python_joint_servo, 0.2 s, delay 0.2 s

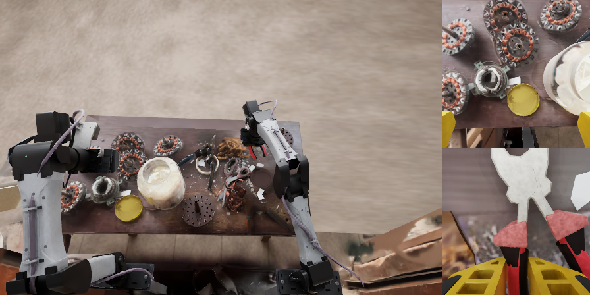R joints 18 156 146 -68 0 16, 533 -131 15, 19 6 -98, 5 -100 -5, 14. L joints 12 76 97 -84 6 11, 270 349 318, 46 0 -89, -1 -100 -1, 94. Camera -82 -17 987, 52 1 -85, 3 -100 1
right.servo_j([0.321, 2.729, 2.553, -1.189, 0.009, 0.277])
right.gripper.move(0.014)
left.servo_j([0.204, 1.326, 1.694, -1.468, 0.099, 0.191])
left.gripper.move(0.094)

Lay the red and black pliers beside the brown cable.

right.servo_j([0.325, 2.591, 2.484, -1.259, 0.013, 0.286])
right.gripper.move(0.000)
